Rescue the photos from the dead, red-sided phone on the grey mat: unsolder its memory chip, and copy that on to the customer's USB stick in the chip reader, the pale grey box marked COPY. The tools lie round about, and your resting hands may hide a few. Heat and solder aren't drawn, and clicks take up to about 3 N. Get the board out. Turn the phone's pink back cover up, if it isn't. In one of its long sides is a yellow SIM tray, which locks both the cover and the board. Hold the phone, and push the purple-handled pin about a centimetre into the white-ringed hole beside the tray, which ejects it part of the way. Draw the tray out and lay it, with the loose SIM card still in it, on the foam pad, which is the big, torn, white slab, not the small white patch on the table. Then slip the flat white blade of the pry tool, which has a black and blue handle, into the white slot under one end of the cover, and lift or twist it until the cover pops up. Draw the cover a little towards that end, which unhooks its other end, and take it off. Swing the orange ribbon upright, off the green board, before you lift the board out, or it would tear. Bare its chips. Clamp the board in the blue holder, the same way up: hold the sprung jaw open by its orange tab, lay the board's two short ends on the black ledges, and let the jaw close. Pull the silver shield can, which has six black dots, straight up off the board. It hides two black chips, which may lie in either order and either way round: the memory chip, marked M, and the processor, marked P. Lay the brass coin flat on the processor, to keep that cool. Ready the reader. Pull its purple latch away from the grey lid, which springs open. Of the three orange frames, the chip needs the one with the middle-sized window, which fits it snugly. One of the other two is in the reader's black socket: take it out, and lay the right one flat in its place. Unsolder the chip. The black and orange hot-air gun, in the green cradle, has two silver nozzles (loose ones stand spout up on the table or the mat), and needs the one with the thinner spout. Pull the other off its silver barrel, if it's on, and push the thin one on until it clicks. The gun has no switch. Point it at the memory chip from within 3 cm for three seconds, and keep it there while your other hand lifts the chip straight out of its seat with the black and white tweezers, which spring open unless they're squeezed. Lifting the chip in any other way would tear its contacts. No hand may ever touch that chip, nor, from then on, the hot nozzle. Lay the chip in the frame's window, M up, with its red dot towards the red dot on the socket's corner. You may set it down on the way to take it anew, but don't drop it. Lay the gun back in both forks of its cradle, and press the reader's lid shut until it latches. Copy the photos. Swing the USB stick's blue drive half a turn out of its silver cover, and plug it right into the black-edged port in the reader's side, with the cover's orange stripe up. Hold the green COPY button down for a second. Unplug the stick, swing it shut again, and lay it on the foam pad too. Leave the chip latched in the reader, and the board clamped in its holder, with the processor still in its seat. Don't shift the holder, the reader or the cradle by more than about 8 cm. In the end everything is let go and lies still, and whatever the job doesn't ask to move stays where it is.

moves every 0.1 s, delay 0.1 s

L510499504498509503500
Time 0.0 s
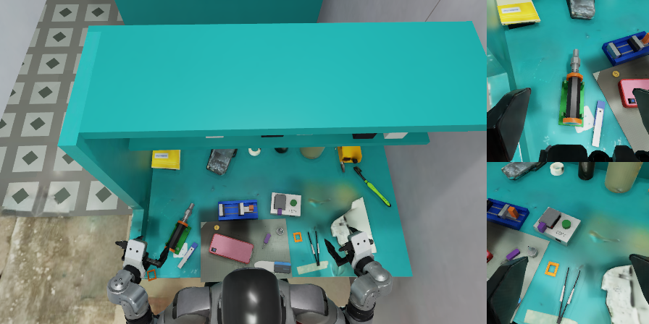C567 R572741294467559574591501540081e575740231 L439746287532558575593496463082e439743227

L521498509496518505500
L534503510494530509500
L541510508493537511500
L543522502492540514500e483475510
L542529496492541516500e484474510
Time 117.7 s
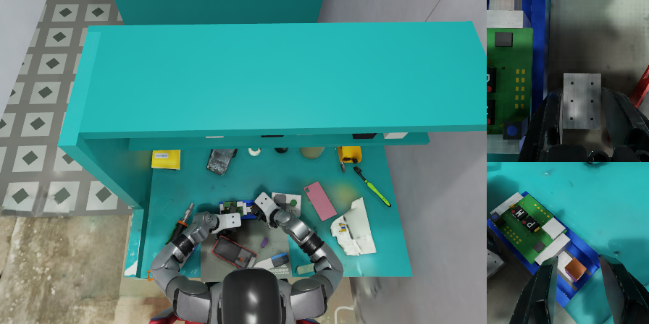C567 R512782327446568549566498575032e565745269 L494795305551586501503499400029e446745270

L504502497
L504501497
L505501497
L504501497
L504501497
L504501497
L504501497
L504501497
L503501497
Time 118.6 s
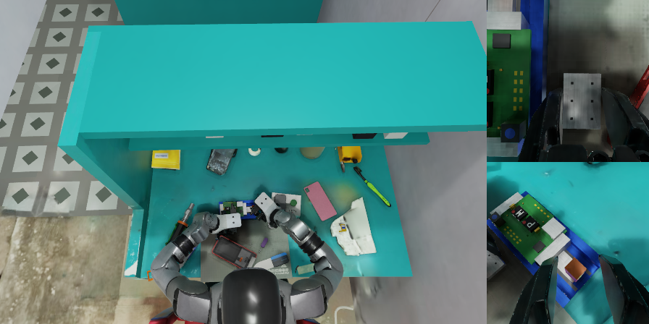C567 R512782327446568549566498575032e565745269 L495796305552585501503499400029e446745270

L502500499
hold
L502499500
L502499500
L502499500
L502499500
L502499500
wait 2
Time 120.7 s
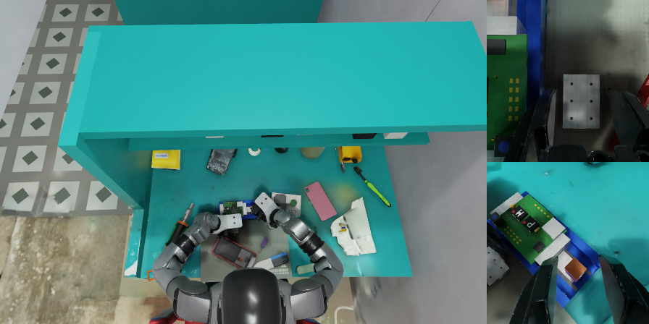C567 R512782327446568549566498575032e565745269 L496797305553585500502499400040e447746270

L499491500
L499480500
L497476500
L494478500
L488485501500500498500
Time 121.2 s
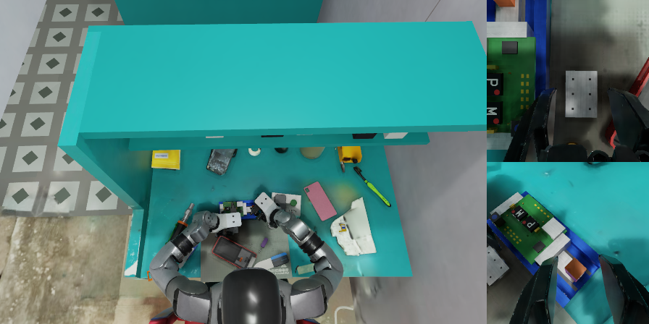C567 R512782327446568549566498575032e565745269 L494792305552586501502500400040e445744270

L483489503500501497500
L483492503500501496500
L484494502500501496500
L483494501500501497496
L480494502500501497500
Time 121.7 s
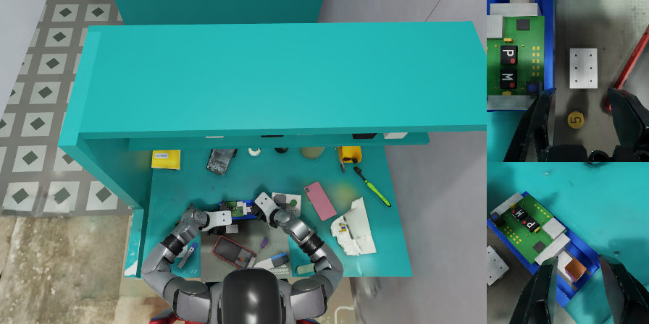C567 R512782327446568549566498575032e565745269 L487788306554584501501501400040e440741268

L481497502500501497500
L482501502500500496500
L489507502
L494511501
L498508501
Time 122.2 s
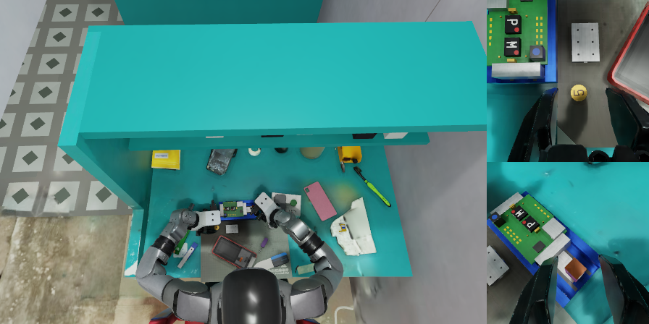C567 R512782327446568549566498575032e565745269 L480789306557582501500501400037e437739265

L499505499
L499502499
hold
hold
L500501499
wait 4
L500507499
L500512499
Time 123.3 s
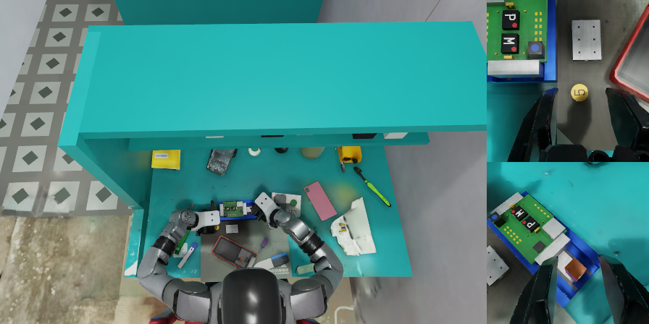C567 R512782327446568549566498575032e565745269 L480791306558581500500501400037e438740265

L499516500
L498517500
L498517499
L499516499
L499510499
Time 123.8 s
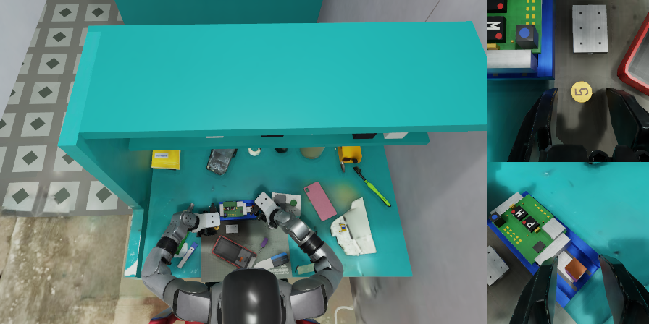C567 R512782327446568549566498575032e565745269 L480797306558581501500501400037e440743266

L499505500
L499505499
L499505499
L499505499
L499504500
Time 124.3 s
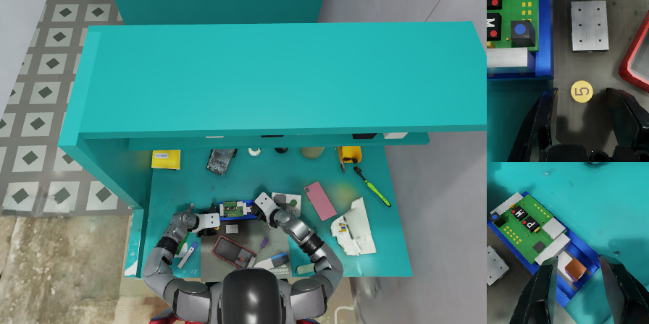C567 R512782327446568549566498575032e565745269 L480798306559581500499501400037e441743266

L499504500499499502471
L499505499499499502471
L499503500500498501483
L498503499499499502492
L498503498499499501492
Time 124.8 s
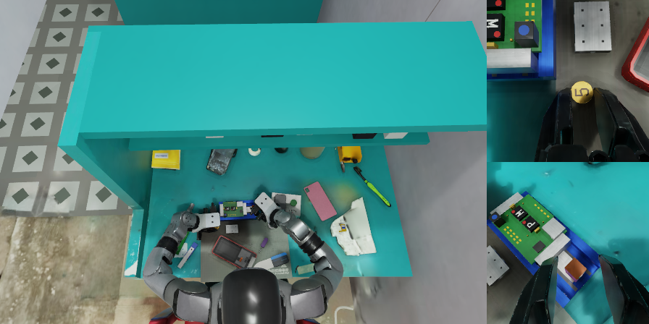C567 R512782327446568549566498575032e565745269 L480798307559581501499501400017e441743266

L498503498499499501492
L498503498
L498503498
L499492498
L499482498
L506468505
L514458514
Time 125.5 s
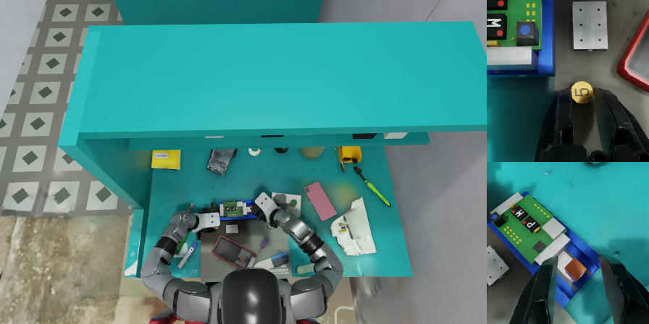C567 R512782327446568549566498575032e565745269 L479795307557582501500501400017e440742266

L517461518500499499490
L516469518
L515478516499497500490
L516482516
L515488516
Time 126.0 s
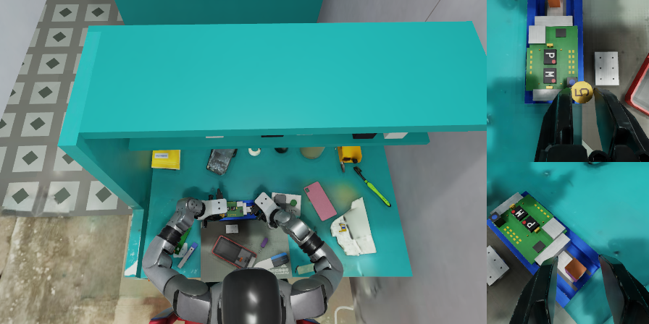C567 R512782327446568549566498575032e565745269 L486781315557582502501501400017e442738273

L515491517
L514499517500498501490
L512505516
L507512511
L502515508
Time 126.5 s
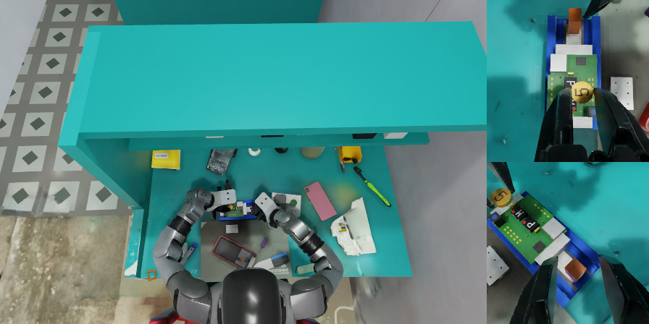C567 R512782327446568549566498575032e565745269 L493780321558582501503499400017e448738279

L500509505
L500504502
hold
hold
L501498501
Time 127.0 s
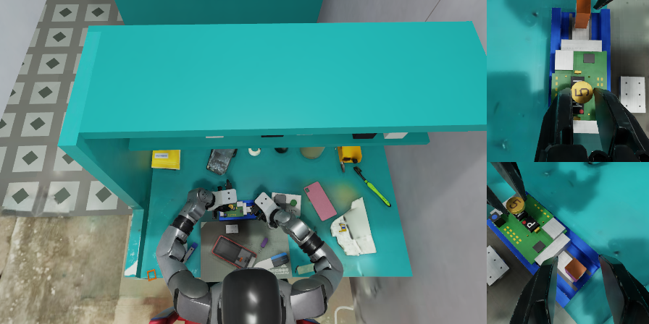C567 R512782327446568549566498575032e565745268 L493783322557582502504500400017e450739280

L501498501
L501498501
L501499501
hold
L500499501
L501498501
L501498501
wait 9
R515498499506504506500 L503504500
R530496498512508511500 L507508500500500499490
R545489499518514514500 L506512500
R549480502520517514500 L503514500
R544479501515516509500 L500515499
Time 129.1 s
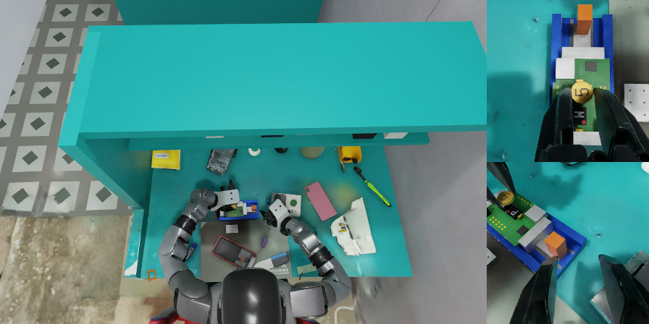C567 R523783325445556562575501566032e570746257 L496785323558581503503501400017e452739281

R538481501510514504500 L499516498
R534483498503517501500 L498511498
R535486495498521500500 L499507498
R524493494492523499500e496504486 L499504498
R512499494489524499500e488511495 L499504498
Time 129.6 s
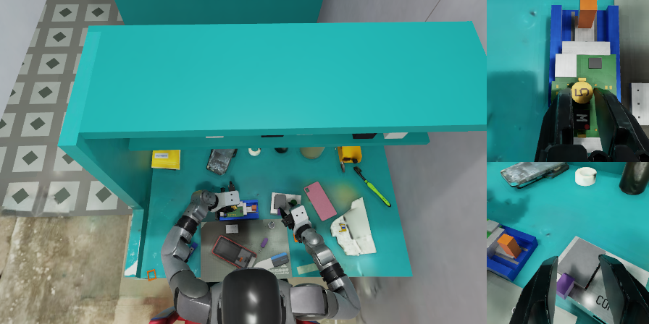C567 R540776325463548580590499543032e573745246 L496788323558581503503501400017e453740280

R501505494488521498500 L499503498499500500514
R496509493488517497500 L499503498499500500508
R488515493486518498500 L500503498
R483521492483520498500 L500503498
R486525491486514498500 L500503498
